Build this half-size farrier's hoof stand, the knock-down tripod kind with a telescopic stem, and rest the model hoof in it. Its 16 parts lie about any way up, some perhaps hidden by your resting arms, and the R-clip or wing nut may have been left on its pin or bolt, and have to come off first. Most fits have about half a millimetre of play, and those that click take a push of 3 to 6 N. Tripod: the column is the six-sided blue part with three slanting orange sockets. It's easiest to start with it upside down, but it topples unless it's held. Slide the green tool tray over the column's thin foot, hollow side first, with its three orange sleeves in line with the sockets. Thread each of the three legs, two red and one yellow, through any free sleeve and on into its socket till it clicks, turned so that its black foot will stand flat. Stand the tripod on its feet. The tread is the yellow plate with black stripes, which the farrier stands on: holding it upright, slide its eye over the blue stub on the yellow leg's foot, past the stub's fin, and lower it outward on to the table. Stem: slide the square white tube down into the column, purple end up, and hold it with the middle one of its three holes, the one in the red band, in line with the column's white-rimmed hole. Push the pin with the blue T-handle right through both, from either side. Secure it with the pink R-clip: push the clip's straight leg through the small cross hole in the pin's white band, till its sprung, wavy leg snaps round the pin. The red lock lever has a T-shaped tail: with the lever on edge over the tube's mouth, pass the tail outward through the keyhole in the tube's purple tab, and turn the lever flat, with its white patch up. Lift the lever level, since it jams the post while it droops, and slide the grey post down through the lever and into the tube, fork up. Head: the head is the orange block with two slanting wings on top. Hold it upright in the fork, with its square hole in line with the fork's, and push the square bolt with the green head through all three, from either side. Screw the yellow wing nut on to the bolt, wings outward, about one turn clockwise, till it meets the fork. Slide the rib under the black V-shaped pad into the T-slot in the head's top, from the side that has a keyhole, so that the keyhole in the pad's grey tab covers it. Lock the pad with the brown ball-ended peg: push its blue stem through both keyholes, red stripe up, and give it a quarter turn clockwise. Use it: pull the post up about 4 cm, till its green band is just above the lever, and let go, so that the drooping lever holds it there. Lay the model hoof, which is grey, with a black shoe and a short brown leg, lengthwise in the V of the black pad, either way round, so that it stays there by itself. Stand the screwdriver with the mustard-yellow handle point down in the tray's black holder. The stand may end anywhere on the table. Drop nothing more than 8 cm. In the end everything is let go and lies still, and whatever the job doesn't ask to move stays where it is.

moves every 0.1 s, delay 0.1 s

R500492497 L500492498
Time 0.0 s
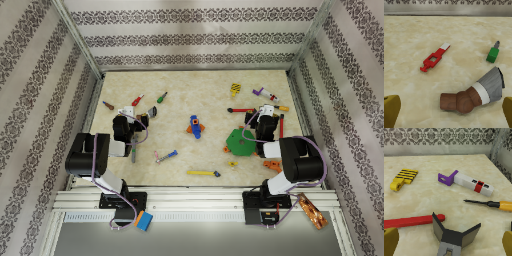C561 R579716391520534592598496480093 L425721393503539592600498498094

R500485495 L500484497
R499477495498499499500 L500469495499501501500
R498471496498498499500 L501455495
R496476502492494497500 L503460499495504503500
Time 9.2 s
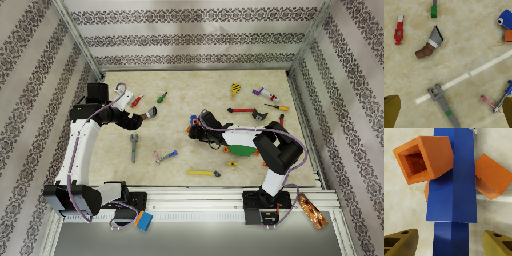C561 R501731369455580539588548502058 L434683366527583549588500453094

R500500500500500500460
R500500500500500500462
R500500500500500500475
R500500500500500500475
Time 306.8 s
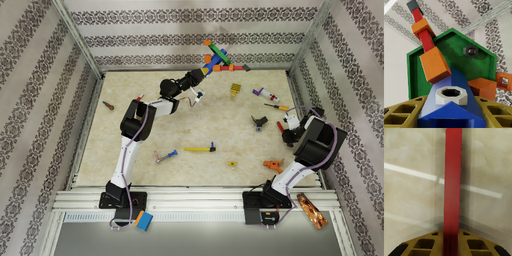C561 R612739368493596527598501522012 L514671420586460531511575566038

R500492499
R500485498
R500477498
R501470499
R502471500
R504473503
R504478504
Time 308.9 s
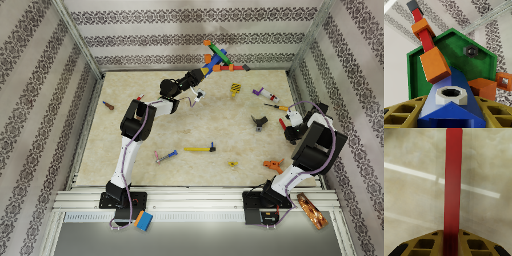C561 R612731367494596527597500523012 L514671420586460531512576564038

R507477540516475476490 L500518505469509486490
R504473547519473473490 L501525506462510483490
R495472550522472472490 L503533508457511482490
R488474549523471472490 L504538508454512482490
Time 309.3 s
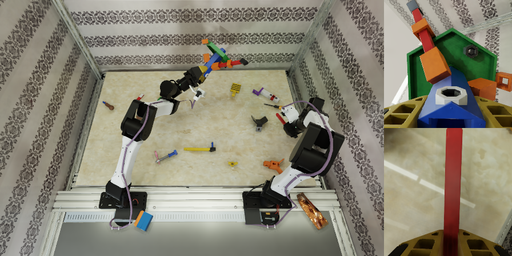C561 R612726376504593536588479543012 L514671421584456533527586544038

R479476546524471472490 L503541507452513482490
R474475544524472472490 L502543507451513482490
R471469543526473472490 L502543507452513482490
R469462543529474471490 L502543507452512482490
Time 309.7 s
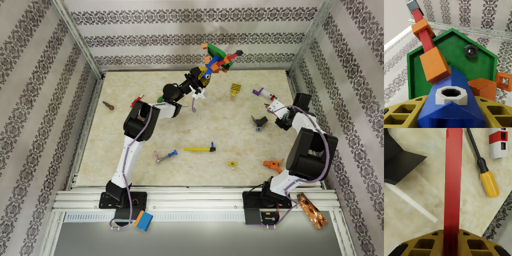C561 R603722386511583554564453560012 L515676422581457540545589504038

R467457540531476472490 L503543506452513482490
R465453536532477472490 L503544505451513482490
R462449531534479473490 L504545505451513482490
R461444526535480474490 L504548506450514483490
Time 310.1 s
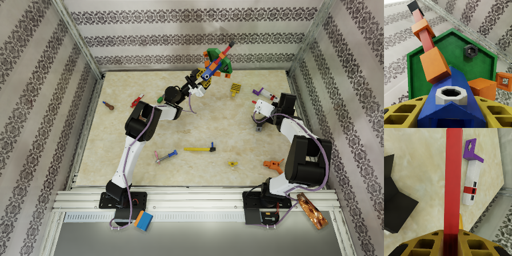C561 R590714395510567574533428561012 L515681424579459546559573466038

R461443522535482476490 L505551506450514483490
R462441520535484478490 L505553506449514484490
R471448523532489483490 L505555505449515484490
R479456526528492487490 L506554504449515485490
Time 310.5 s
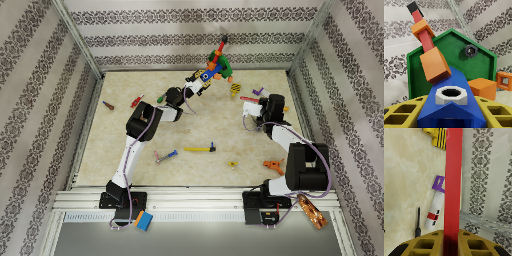C561 R577705400503546589504411546012 L516687425578463551563542434038

R491466523522497491490 L506553502450515485490
R497478518516499494490 L506551501452515485490
R499483513512500496490 L505547500458513488490
R499482510512500498490 L504544499464511490490
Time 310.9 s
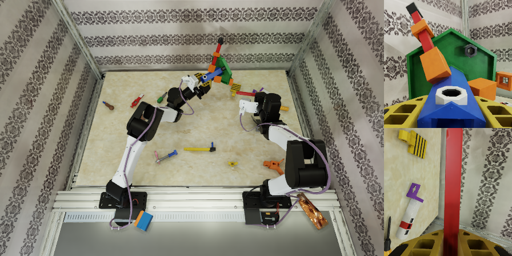C561 R574700404501535594495406535012 L517694427579471554556501417038

R499483509511500499490 L504537498474508495490
R499484509510500499490 L503530496482506497490
R499486508509501499490 L503525495488505500490
R499487507508501499490 L502523495492504501490
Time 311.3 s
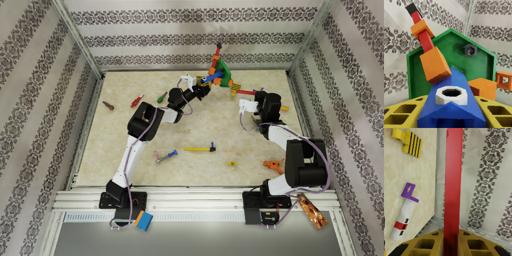C561 R574698405502532595494406532012 L517699427580476555551478417038

R499486506508500499490 L502523495493503502490
R499486504507500500490 L502522495494503503490
R500489503506500500490 L502522495495503503490
R500493502504500500490 L502519495496503503490
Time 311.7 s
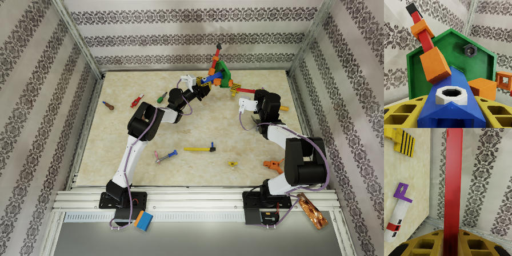C561 R573696406502528596493404528012 L517700427580477555550475417038

R500497500 L502513496498502502490
R500501499 L502505497
R500504499 L501497498
R500504499 L501494499
